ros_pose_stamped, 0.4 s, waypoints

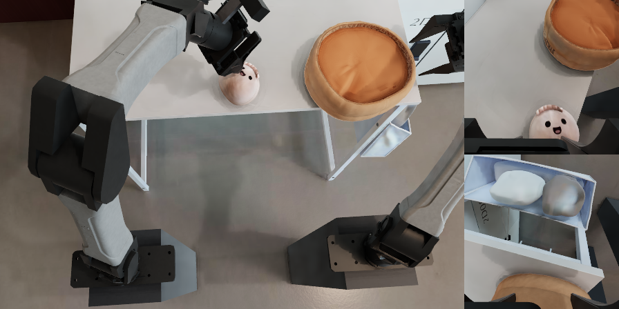R 402 -396 54, 14 34 -93, -97 -16 -20, 74. L 386 19 107, 24 -57 -79, -91 -42 2, 51. Camera -35 38 789, 31 -1 -95, -6 -100 0
right_pose: {position: {x: 0.4019, y: -0.3962, z: 0.0537}, orientation: {x: -0.760, y: 0.622, z: 0.056, w: 0.177}}
right_gripper: {position: 0.0738}
left_pose: {position: {x: 0.3859, y: 0.0186, z: 0.1071}, orientation: {x: 0.799, y: -0.505, z: 0.269, w: 0.185}}
left_gripper: {position: 0.0508}

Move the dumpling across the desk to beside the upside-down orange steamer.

right_pose: {position: {x: 0.4019, y: -0.3962, z: 0.0538}, orientation: {x: -0.760, y: 0.622, z: 0.056, w: 0.177}}
left_pose: {position: {x: 0.3852, y: 0.0189, z: 0.1194}, orientation: {x: 0.794, y: -0.507, z: 0.282, w: 0.182}}
left_gripper: {position: 0.0518}
